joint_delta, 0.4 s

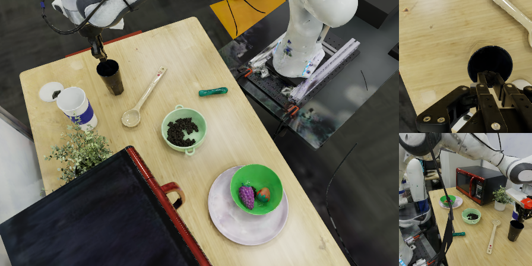R joints -9 32 -29 -89 18 117 -15, 581 -375 179, 0 1 -100, 49 87 0, 17. Camera 795 338 940, -30 -34 -89, -74 68 -1

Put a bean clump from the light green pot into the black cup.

R507511506474507536502483
